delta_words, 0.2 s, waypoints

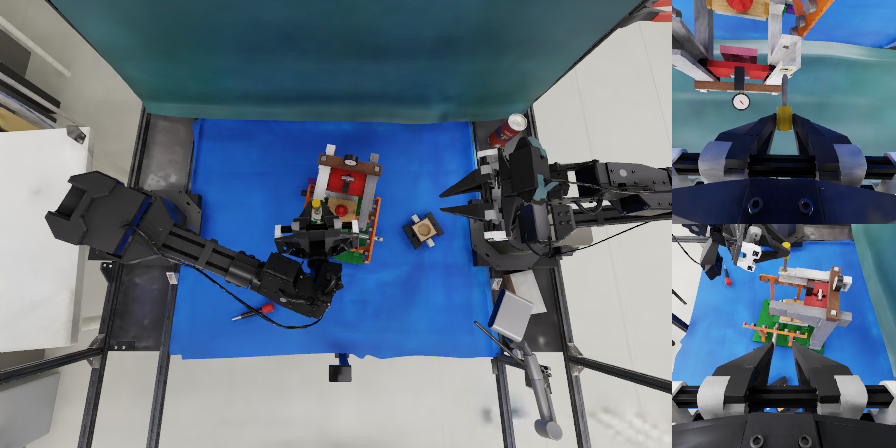R 215 500 148, -81 58 3, 2 -2 100, 20. L -27 557 152, -5 50 86, -100 0 -6, 16. Camera 801, 2 98 21, 100 -2 0

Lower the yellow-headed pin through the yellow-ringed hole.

R right 0 tipaway 0 open 1 L down 2 near 1 tipaway 0 close 16
